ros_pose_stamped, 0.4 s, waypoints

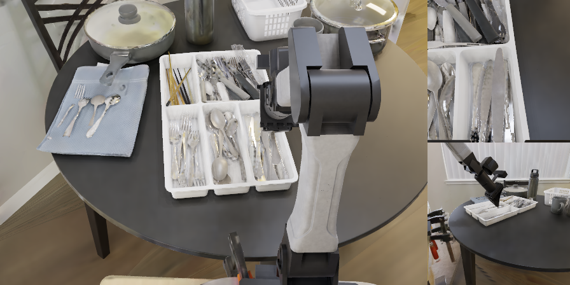R 402 29 98, 67 5 -74, 7 -100 -1, 8. Camera -354 125 819, 70 3 -71, 5 -100 0
pose: {position: {x: 0.4020, y: 0.0285, z: 0.0975}, orientation: {x: -0.932, y: -0.030, z: -0.360, w: 0.016}}
gripper: {position: 0.0078}

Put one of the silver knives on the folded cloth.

pose: {position: {x: 0.4039, y: 0.0286, z: 0.0974}, orientation: {x: -0.931, y: -0.030, z: -0.364, w: 0.016}}
gripper: {position: 0.0000}
